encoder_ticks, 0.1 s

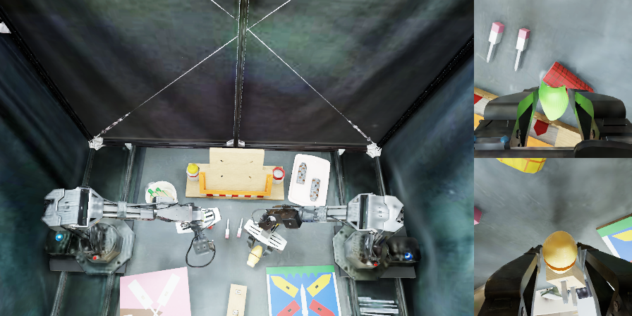R joints -12 11 28 31 48 90, -17 -82 45, -36 18 -92, -51 -86 4, 36. L joints 8 0 28 7 47 76, 78 102 88, 11 -20 -97, -28 93 -22, 31. Camera -217 18 1244, 43 -2 -90, 2 -100 3
1913,2171,2366,2403,2592,3068,36,2135,2052,2370,2126,2584,2915,31

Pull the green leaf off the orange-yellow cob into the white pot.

1853,2097,2350,2391,2674,2984,0,2225,2000,2436,2127,2623,2842,29
